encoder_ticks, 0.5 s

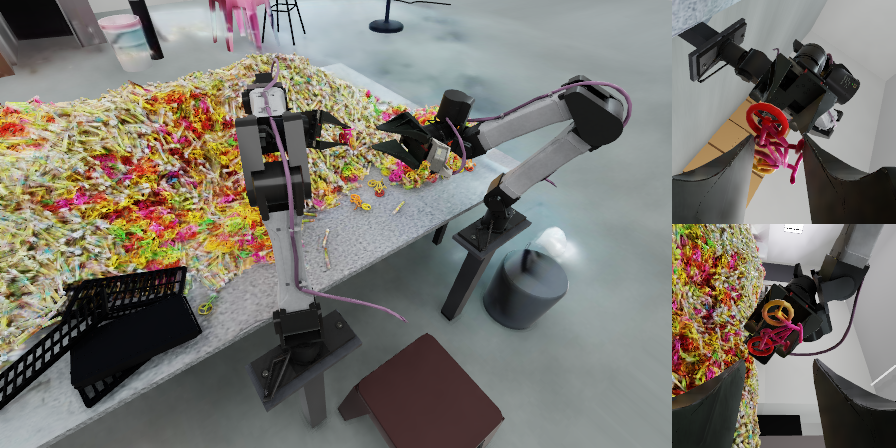R joints 23 65 22 48 -62 -94, 237 -64 267, 8 100 4, -16 -3 99, 53. L joints -23 109 98 -54 63 -53, 296 5 272, -17 -90 -41, 35 -44 83, 37. Camera -263 416 686, 57 -40 -72, -57 -82 0
2311,2792,2303,2598,1343,975,53,1787,3284,3163,1437,2767,1442,37

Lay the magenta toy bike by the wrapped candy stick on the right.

2353,2862,2325,2679,1355,1048,54,1787,3284,3163,1437,2767,1442,31
